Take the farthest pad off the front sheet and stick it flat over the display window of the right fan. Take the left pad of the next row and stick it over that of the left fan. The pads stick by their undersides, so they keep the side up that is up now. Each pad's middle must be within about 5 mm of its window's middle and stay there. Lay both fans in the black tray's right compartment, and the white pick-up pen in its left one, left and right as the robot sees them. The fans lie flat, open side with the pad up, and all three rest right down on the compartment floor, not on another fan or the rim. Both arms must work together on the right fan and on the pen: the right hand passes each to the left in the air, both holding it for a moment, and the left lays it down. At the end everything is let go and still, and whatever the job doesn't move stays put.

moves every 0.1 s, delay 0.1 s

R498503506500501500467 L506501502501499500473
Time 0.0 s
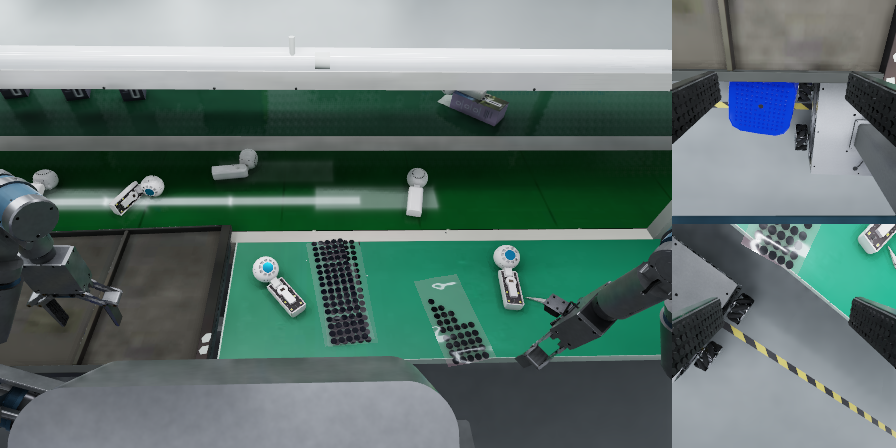C549 R596684340498598521577488562093e638657302 L386693351496600499600504505092e373661307

R496506510499501500467 L515503505502498499473
R492512522498503500476e503495504 L527505509503496499481
R489518532498504501500e500495508 L537507512504494500500e514502504
R487523542497505501500 L549509516506491500500e521503505
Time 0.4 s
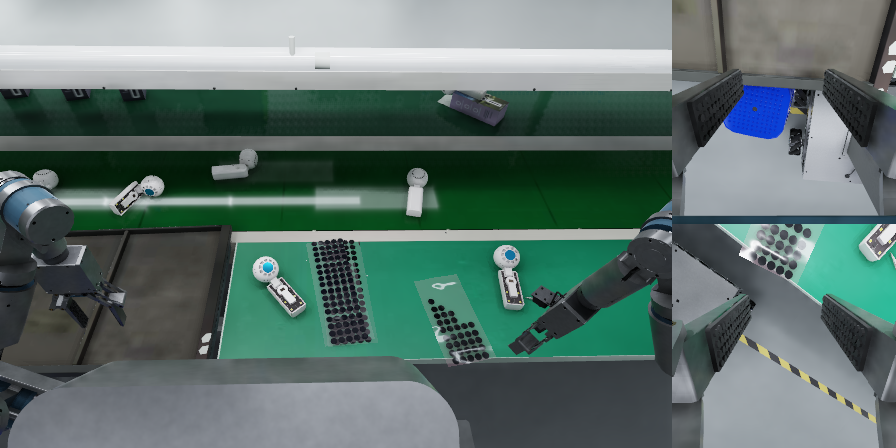C549 R593688349498598520580490559058e636657304 L394695355495600502599505514064e378663308

R484526549497507501500 L557510518507490499500
R482527552497506501500 L561510519507490499500
R482527552496506501500 L561510519507490500500
R482527552496507501500 L561510519508489500500
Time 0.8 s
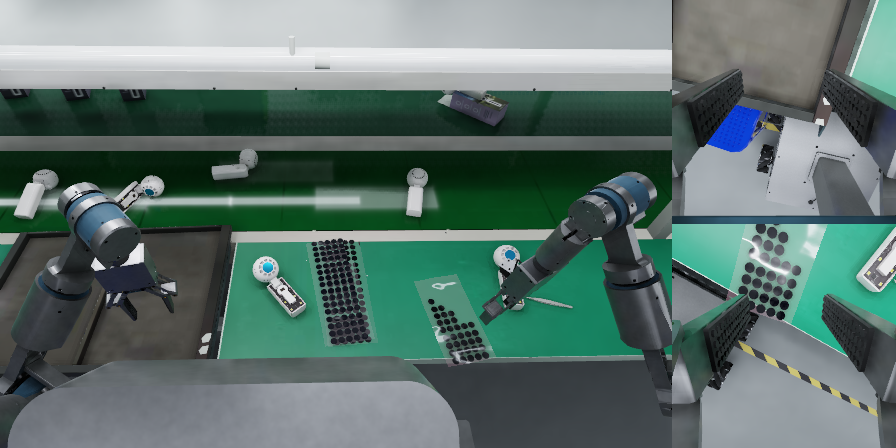C549 R586700370497599514586495551058e628656311 L417699364493599512595503531064e391664310

R481527552497506501500 L561510519508489499500
R482526549497506501500e462498523 L561510519507490499500
R482525546497506501500e459496523 L561510519507490500500e534491506
R483523536498504501500 L561509519508489500500e532487508
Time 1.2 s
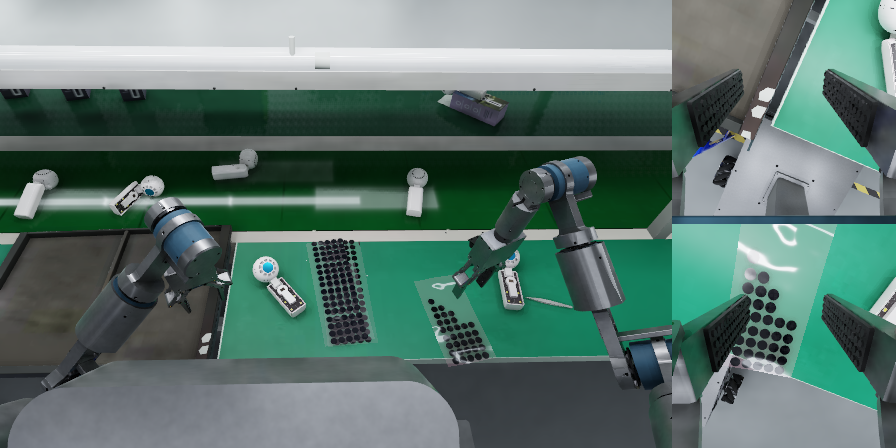C549 R578711391496599510590499543059e615655320 L441704373489597521587499549064e407663312

R484520527498503501500 L561509519508490500500
R485521514 L559510519507491500500
R484521505 L556511518506491499500
R488518499e483511496 L547515515504494499500e527480507
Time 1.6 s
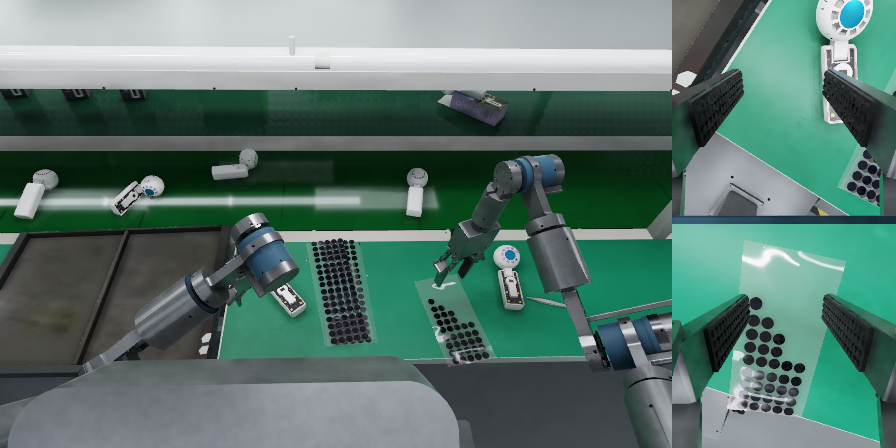C549 R572718399495599509592501540059e606654324 L463709382484594529578494562064e421658314

R491514498e484511496 L540518513502497500500e520480508
R492510498 L531520512
R493507498 L528520510
R496504499 L518515507
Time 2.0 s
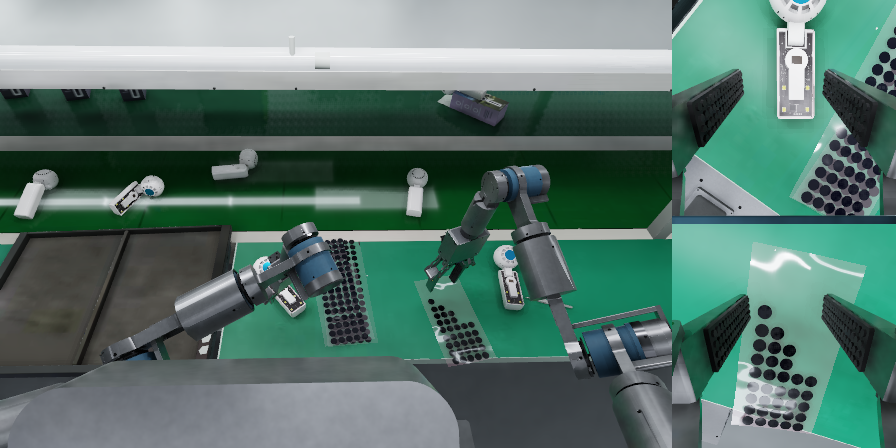C549 R569723399495599509591501540059e602656323 L476717388482593531576493565064e429651317

R499502499 L512509505
L508504501
Re494502499 L505501499
Re494502499 L504500499
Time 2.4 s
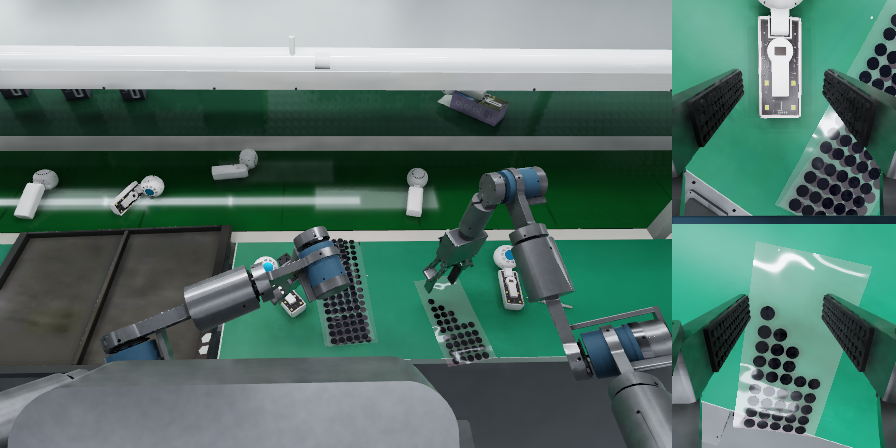C549 R569724399495599509592501540059e602657323 L477720389482593531576493565064e430647319

L504500499
L504500499
L503500499
L502500499
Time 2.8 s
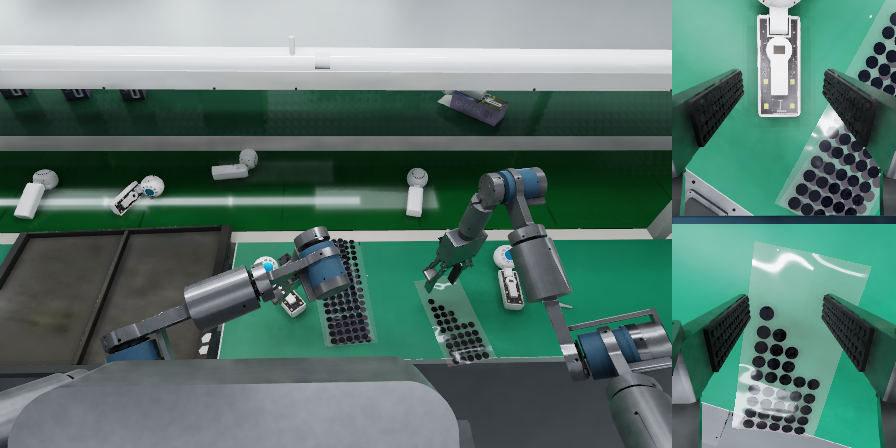C549 R569724399496599509591500540059e601657323 L478719389482593531576493565064e430647320

hold
hold
hold
R498503499500500500473 L501503500
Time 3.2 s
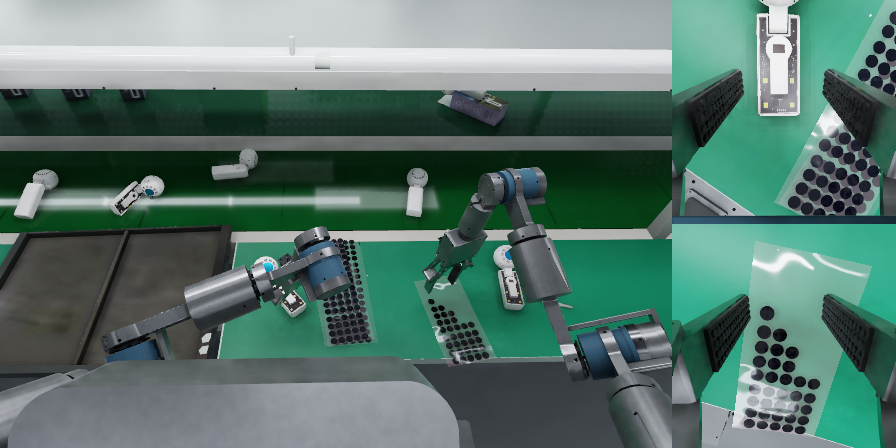C549 R569724399496600509592500540059e600657323 L478720389482593531576493565064e430647319

R497506498500500500473 L501506500
R497507497500500499482 L501505499
R497507497 L500504499e500506496
R496508497 L500505500e500506496
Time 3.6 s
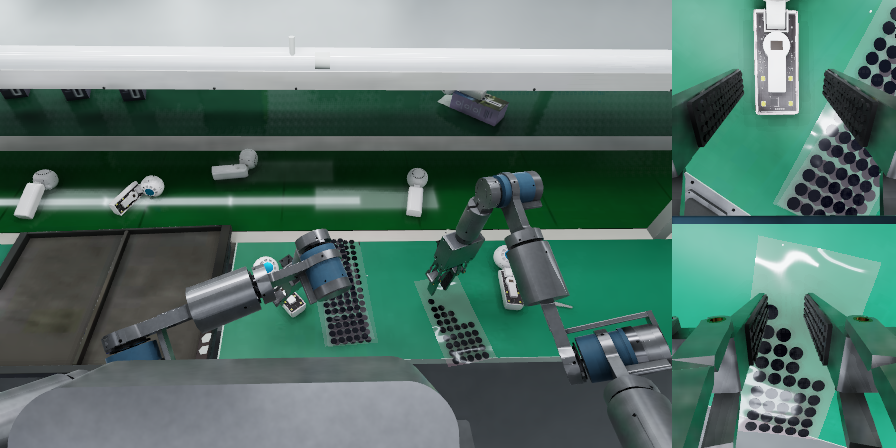C549 R568726397496600509591500541030e600658322 L479721389483593531576493564064e430647319

R496508497 L501506499
R497506498e492506495 L501504499e500506496
R498506498e491507495 L501504499e500506496
R496507497 L500505499e500507496
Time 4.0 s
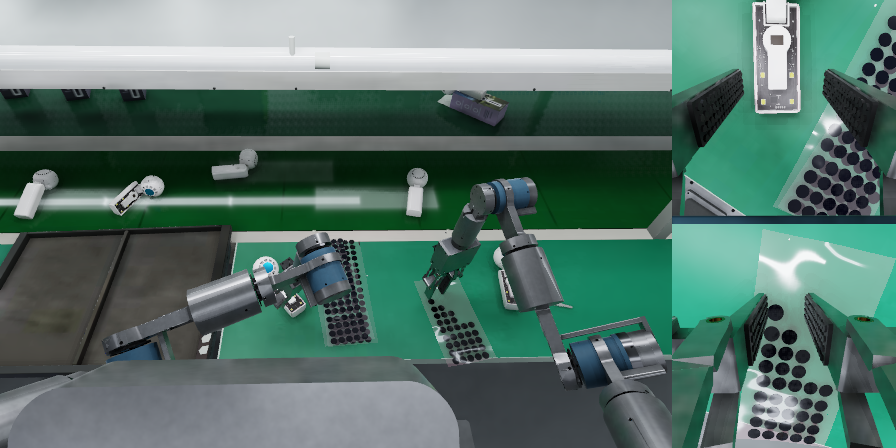C549 R567730396497600509592500540030e598661320 L479723389483593531576493564064e430648319

R496508496 L500506499e500507496
R497506498 L501505499
R498506498 L501506499501500499500e500506496
R498506498 L501508499e500507495
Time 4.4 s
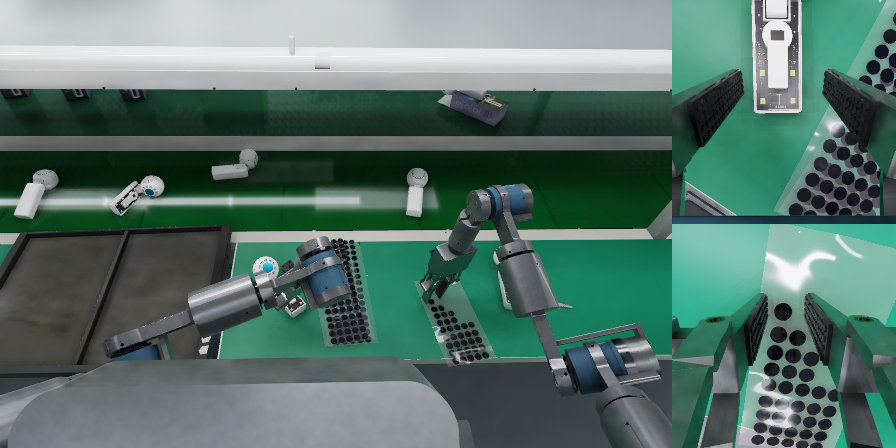C549 R565732395496600509591500541030e597662319 L479726388483593532576492564064e430649318

R499504499 L500506499
R499503500 L500505499
R499504500 L501508499
R500503500 L501506499
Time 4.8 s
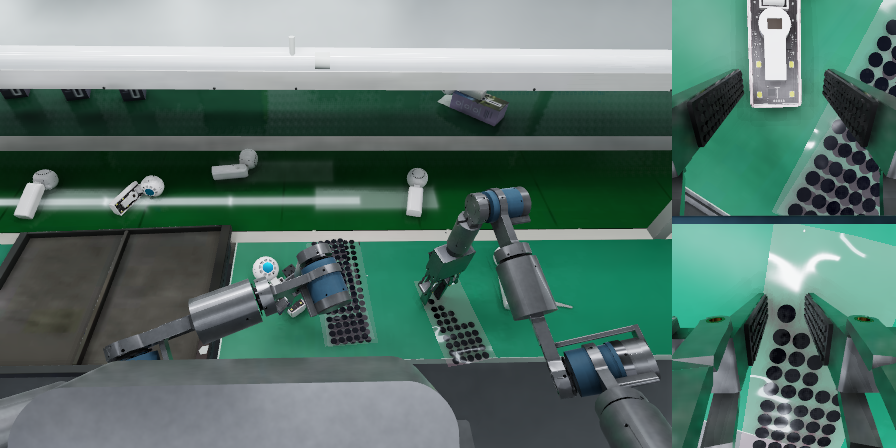C549 R565733395496600509591500541030e596663318 L480728388484593532576491564064e430650317

Re495503497 L501506499
Re494503498 L501508499
L500505499
L500505499
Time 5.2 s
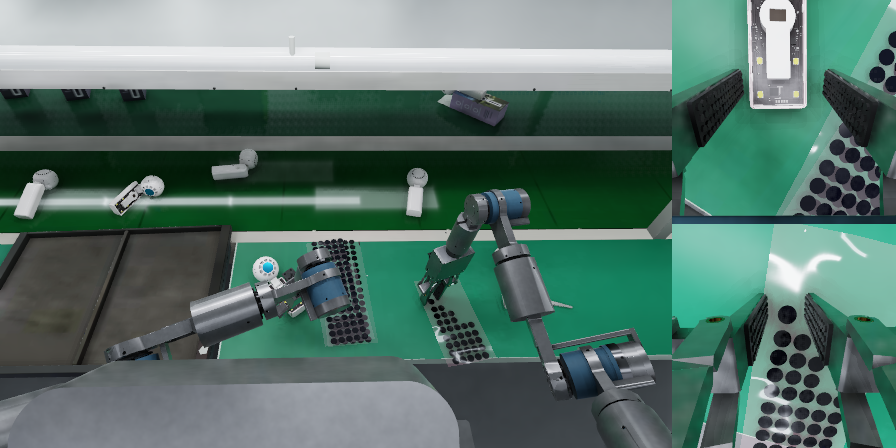C549 R565734395496600509591500540030e595664318 L480731388484593532576491564064e430651316

L501507499
L501504500500499500469
L500501500500499500469
L500499500500500500479
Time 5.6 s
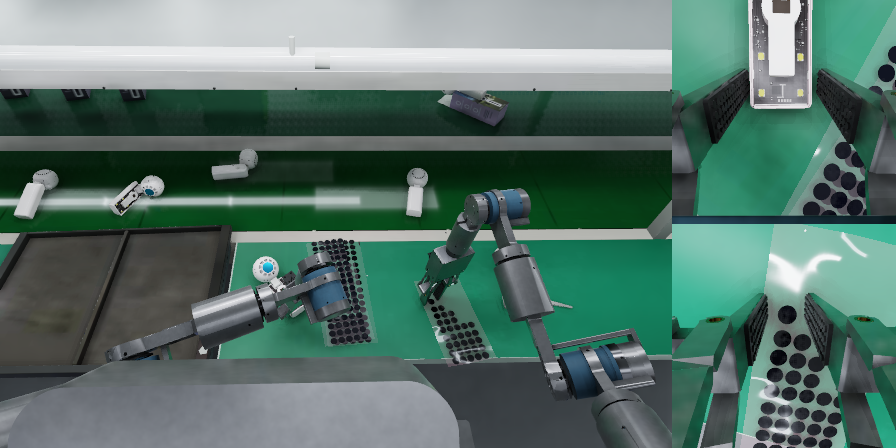C549 R565734395496600509591500540030e595664318 L480733387483593532576491565050e430652316

L500500500500500500488
L500500500500500500488
L500500500500500500488
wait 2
R500499500500501500493
R500498500500501500493
R500498500500500500487
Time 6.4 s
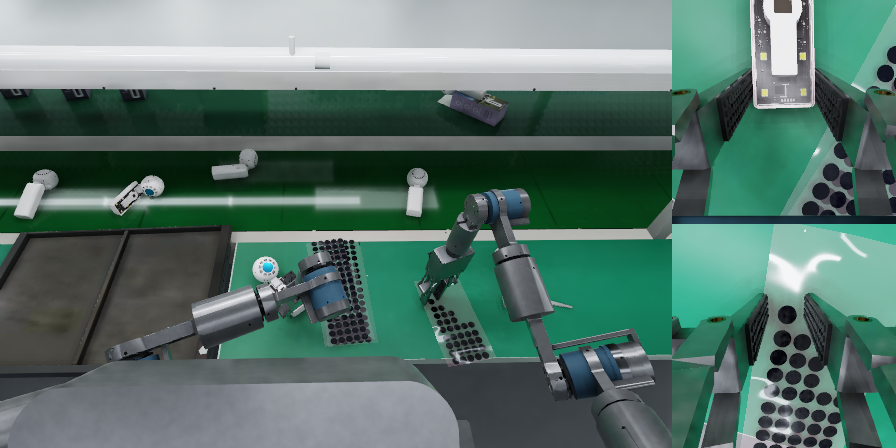C549 R564733395496600509592500540024e595664318 L480733387483593532576491565045e430651316

R500499500500500500492
R500499500500500500489
R500500500500500500493
R500501500500500500493
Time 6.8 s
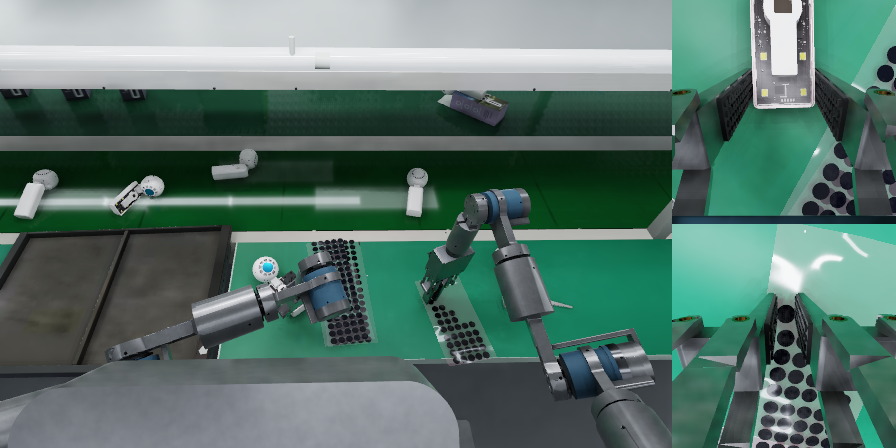C549 R564733395496600509592500540012e595664318 L480733387483593532576491565045e430651316

R500501500
hold
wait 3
R499494500
R499488500
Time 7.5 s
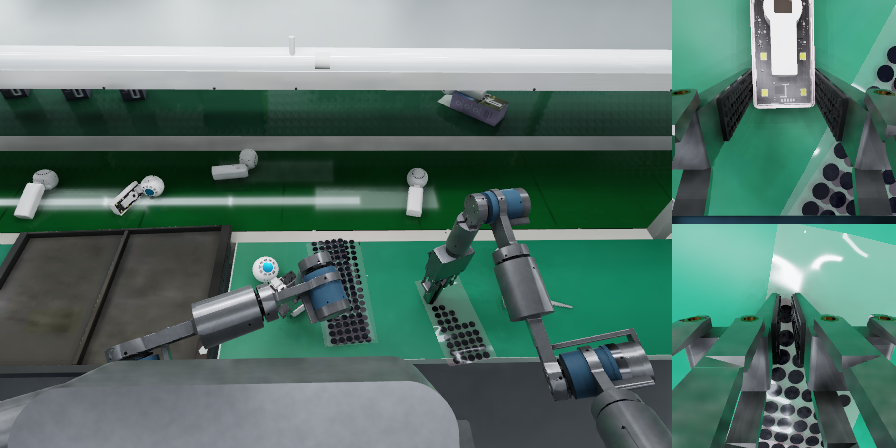C549 R564733395496600509592500540008e595663318 L480733387483593532576491565045e430651316

R508483502
R516481504
R530483508
R540487511
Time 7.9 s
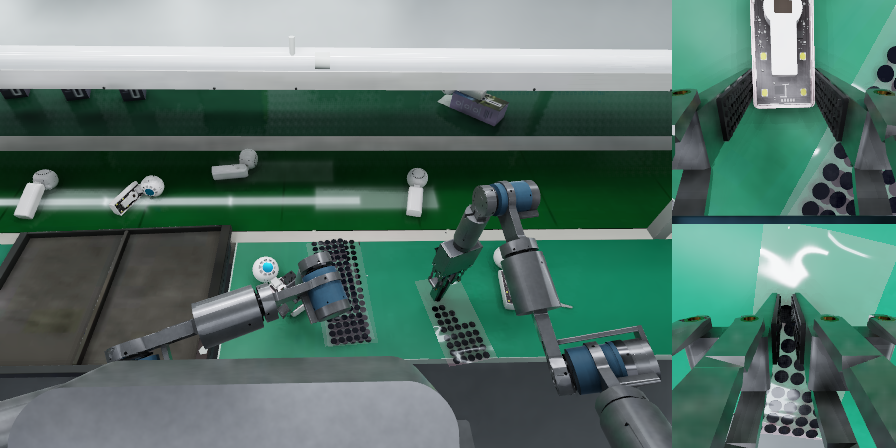C549 R569728395497600508592500540008e597661319 L480733387483593532576491565045e430651316

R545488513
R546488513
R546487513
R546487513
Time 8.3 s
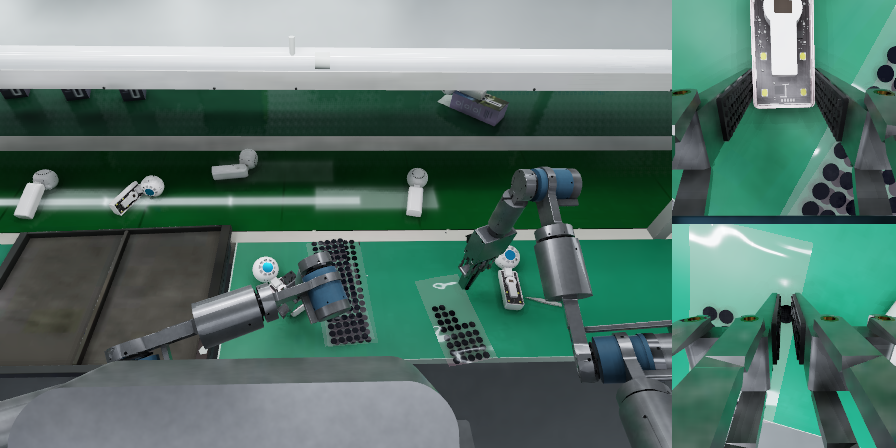C549 R590722402497600508592500540008e606655322 L480733387483593532576491565045e430651316

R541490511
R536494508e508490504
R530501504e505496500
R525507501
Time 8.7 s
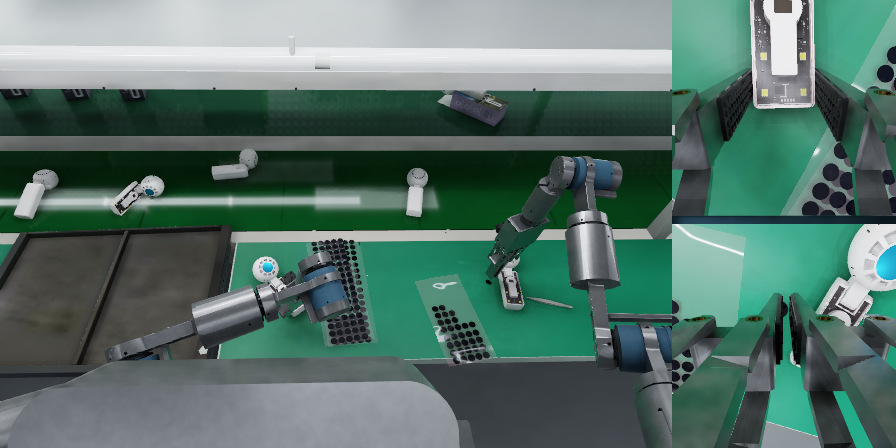C549 R605719406497600508592500540003e612651324 L480733387483593532576491565045e430651316

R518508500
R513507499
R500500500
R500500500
